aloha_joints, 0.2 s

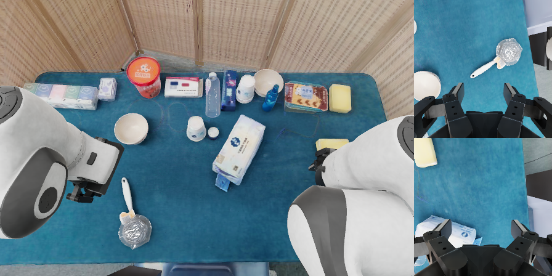R joints 1 -33 6 -151 1 119 53, 368 -210 293, 3 -3 -100, -100 5 -3, 85. L joints 1 -37 4 -155 1 115 55, 331 270 280, -4 -3 -100, -99 13 3, 58. Camera 243 21 854, 36 4 -93, 13 -99 1
[0.013, -0.651, 0.062, -2.703, 0.015, 2.016, 0.967, 0.68, 0.019, -0.578, 0.100, -2.629, 0.025, 2.078, 0.928, 1.00]

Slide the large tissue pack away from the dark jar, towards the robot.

[-0.008, -0.545, 0.114, -2.697, 0.028, 2.087, 1.120, 0.68, 0.029, -0.425, 0.150, -2.546, 0.064, 2.129, 1.031, 1.00]
